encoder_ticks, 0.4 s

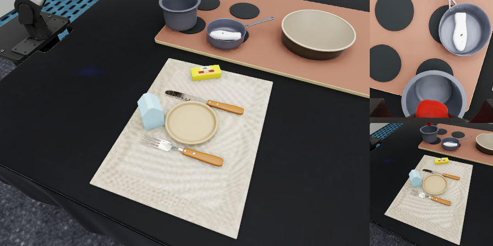R joints 28 135 143 -82 3 13, 412 219 137, 27 8 -96, 26 -97 -1, 42. Camera 731 -447 468, -25 52 -82, 92 40 -2
2365,3582,3671,1115,2080,2193,42

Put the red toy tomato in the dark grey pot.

2369,3597,3663,1118,2090,2210,0
